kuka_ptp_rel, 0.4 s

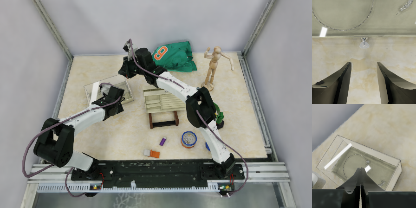R joints 41 133 118 -3 -19 17, 457 180 207, 46 84 -28, 75 -54 -39, 0. L joints -25 84 45 -19 -29 -38, 321 230 60, 62 25 -74, 37 -93 0, 39. Camera -165 -23 952, 50 2 -87, 0 -100 -3

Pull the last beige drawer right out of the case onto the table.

R: PTP_REL {A1 0.03, A2 0.06, A3 -0.03, A4 0.19, A5 -0.18, A6 -0.16}
L: PTP_REL {A1 2.35, A2 5.29, A3 0.21, A4 6.32, A5 1.01, A6 2.33}
L: GRIP(35.0)
